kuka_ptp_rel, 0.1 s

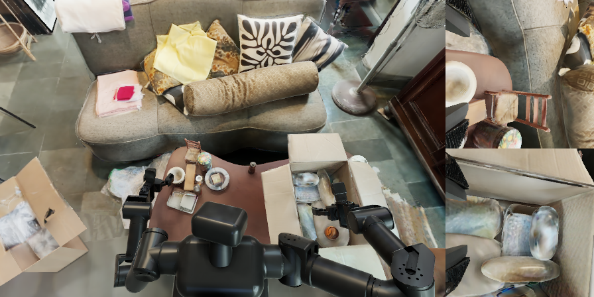R joints -34 -133 62 -134 -100 27 5, 248 -472 344, 35 7 -93, 19 -98 0, 60. L joints 16 24 15 -123 20 50 -12, 461 349 215, 80 -11 -59, -16 -99 -3, 82. Camera -32 -10 1491, 45 2 -89, 3 -100 0

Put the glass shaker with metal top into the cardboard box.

R: PTP_REL {A1 0.01, A2 0.32, A3 -0.69, A4 -0.89, A5 -0.83, A6 0.15, A7 -1.05}
R: GRIP(59.5)
